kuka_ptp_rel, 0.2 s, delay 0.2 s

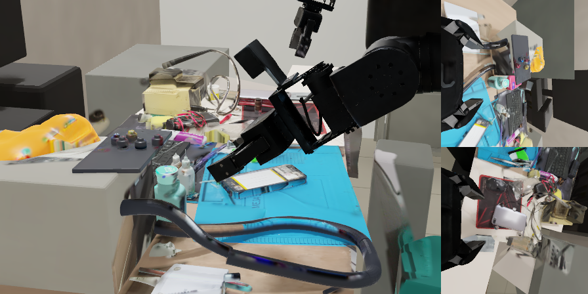R joints 34 -32 -36 -116 22 61 72, 217 -556 152, 28 8 -96, 26 -97 -1, 94. L joints 57 11 3 -142 7 30 -1, 251 234 153, 79 -10 -60, -13 -99 -1, 107. Camera 56 1077 524, 21 -91 -37, -98 -22 0

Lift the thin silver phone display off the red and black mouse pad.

R: PTP_REL {A1 -3.97, A2 -3.66, A3 4.24, A4 9.45, A5 0.10, A6 -0.70, A7 -1.00}
